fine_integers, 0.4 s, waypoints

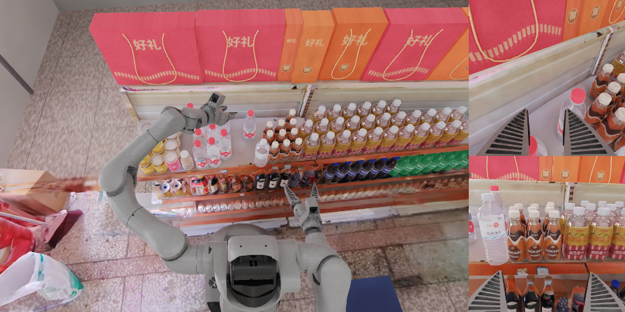R 359 -249 111, 94 3 -34, 3 -100 1, 119. L 673 60 260, 63 -43 -64, -57 -83 0, 52. Camera -140 42 1267, 50 0 -87, -1 -100 -1
35864,-24863,11052,-25635,-474,-17947,11899,67310,5987,25991,25256,-7835,11750,5193

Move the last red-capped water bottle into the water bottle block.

35864,-24863,11052,-25635,-474,-17947,11964,67782,-2423,25434,25199,-7853,11763,5381
